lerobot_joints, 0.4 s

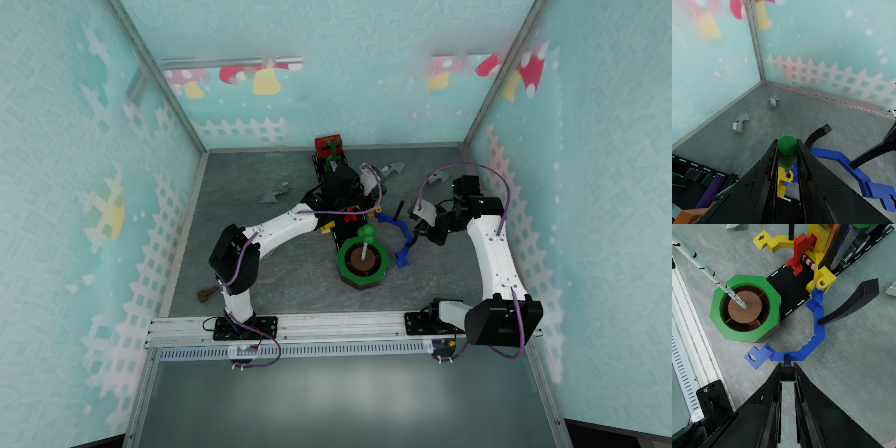R joints -4 70 67 -73 -30 -64, 236 -238 194, 24 48 -84, 90 -45 0, 12. L joints -47 107 84 2 14 5, 358 -136 236, 44 -83 -35, -88 -47 1, 18. Camera -148 6 953, 48 0 -88, -2 -100 -1
{"right_j1.pos": -4.2, "right_j2.pos": 69.9, "right_j3.pos": 66.9, "right_j4.pos": -73.2, "right_j5.pos": -30.1, "right_j6.pos": -64.2, "right_grip.pos": 13, "left_j1.pos": -46.9, "left_j2.pos": 107.0, "left_j3.pos": 84.0, "left_j4.pos": 1.7, "left_j5.pos": 14.2, "left_j6.pos": 5.4, "left_grip.pos": 19}

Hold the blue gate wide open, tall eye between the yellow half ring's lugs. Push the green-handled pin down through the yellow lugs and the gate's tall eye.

{"right_j1.pos": -3.1, "right_j2.pos": 69.6, "right_j3.pos": 67.4, "right_j4.pos": -73.7, "right_j5.pos": -28.2, "right_j6.pos": -62.8, "right_grip.pos": 0, "left_j1.pos": -46.9, "left_j2.pos": 107.0, "left_j3.pos": 84.0, "left_j4.pos": 1.7, "left_j5.pos": 14.2, "left_j6.pos": 5.4, "left_grip.pos": 0}
